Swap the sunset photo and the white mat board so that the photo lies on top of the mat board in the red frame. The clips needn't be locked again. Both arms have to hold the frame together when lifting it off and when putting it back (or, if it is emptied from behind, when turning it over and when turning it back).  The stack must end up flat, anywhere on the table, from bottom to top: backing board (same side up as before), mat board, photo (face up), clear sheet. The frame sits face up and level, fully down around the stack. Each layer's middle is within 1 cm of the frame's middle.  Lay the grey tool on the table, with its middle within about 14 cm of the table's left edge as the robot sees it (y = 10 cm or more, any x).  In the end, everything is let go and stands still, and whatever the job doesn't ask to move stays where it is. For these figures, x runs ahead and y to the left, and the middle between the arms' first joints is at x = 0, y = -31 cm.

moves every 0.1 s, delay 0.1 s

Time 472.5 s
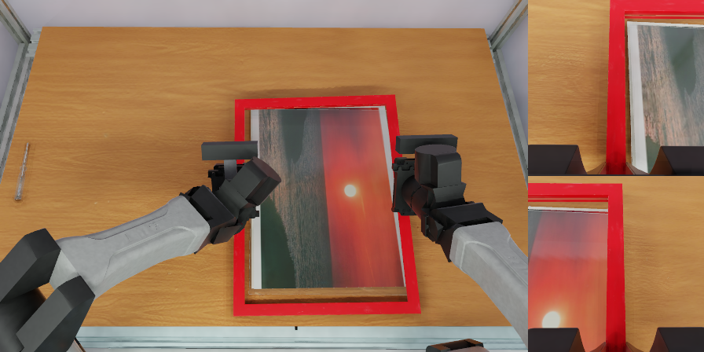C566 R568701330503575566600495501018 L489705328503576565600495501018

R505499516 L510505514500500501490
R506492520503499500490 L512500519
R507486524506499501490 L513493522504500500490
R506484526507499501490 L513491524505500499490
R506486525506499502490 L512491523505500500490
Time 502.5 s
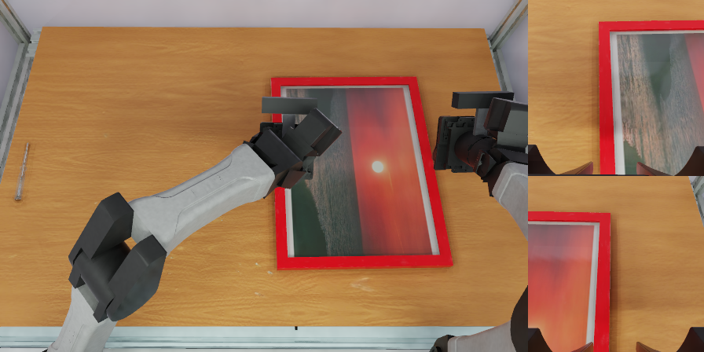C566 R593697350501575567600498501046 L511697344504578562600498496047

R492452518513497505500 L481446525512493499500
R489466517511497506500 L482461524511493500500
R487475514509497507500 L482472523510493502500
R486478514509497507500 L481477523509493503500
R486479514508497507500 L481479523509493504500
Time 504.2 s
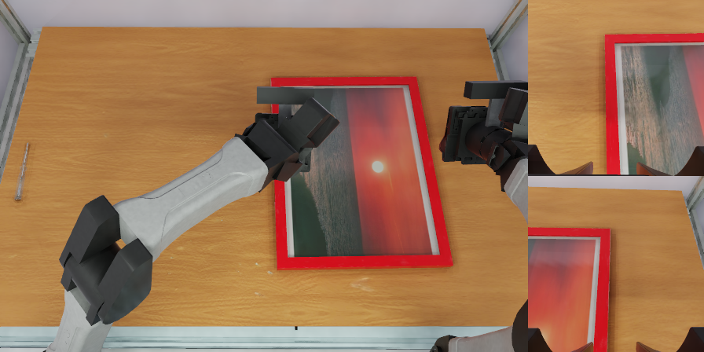C566 R593691352497572570600500503046 L509691346502577564600499498047

R496491506503500502500 L495491509505497502500
R498494504 L498496504503498501500
R500496502
R501498500
R501498500
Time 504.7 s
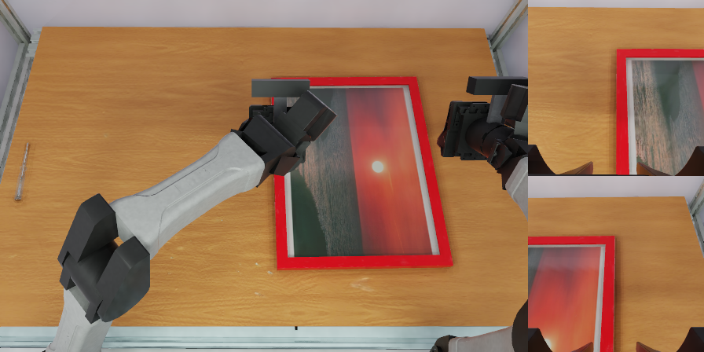C566 R592689354495570571600504503046 L506689349498573568600502502047

R501498500 L502500499
R501498500 L502500499
R501498500 L502500499
R502498500 L502501499
R501498500 L502500499
L502500499
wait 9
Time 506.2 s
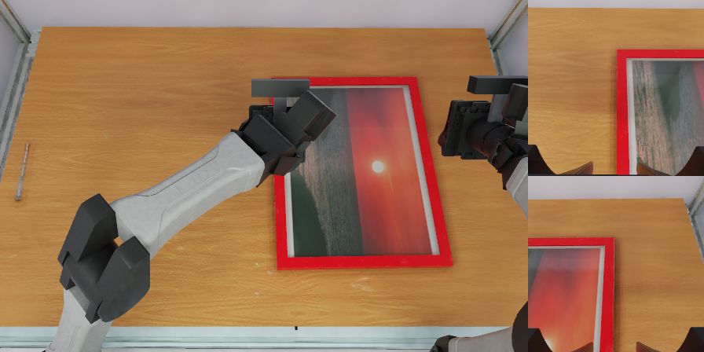C566 R592688354495569572600503503046 L506689350497573568600502502047

hold
hold
hold
hold
hold
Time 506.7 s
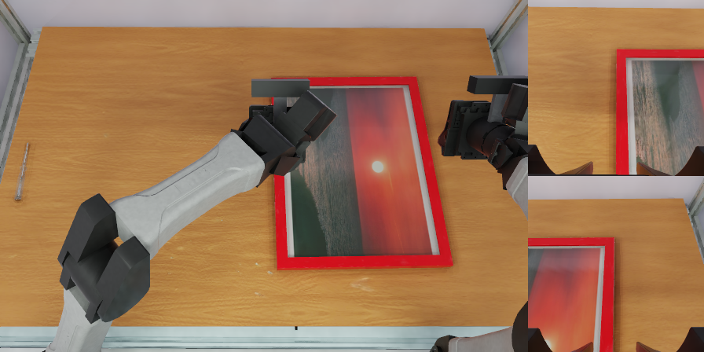C566 R592688354495569572600503503046 L506689349498573568600501502047

done
